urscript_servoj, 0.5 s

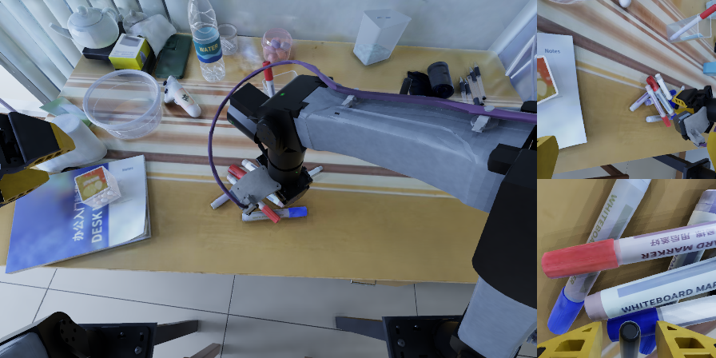R joints 46 119 92 -62 0 -79, 274 -26 47, 0 1 -100, 82 58 1, 30. L joints 26 66 63 -69 43 0, 247 303 217, 50 -52 -70, 13 -75 65, 93. Camera 56 10 545, 43 -2 -90, -2 -100 1
servoj([0.8090, 2.0780, 1.5984, -1.0875, -0.0031, -1.3814]) # right
rq_move(173) # right
servoj([0.4498, 1.1517, 1.1004, -1.2086, 0.7489, -0.0087]) # left
rq_move(0) # left

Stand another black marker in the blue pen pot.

servoj([0.8053, 2.0749, 1.6068, -1.1042, -0.0029, -1.3846]) # right
rq_move(255) # right
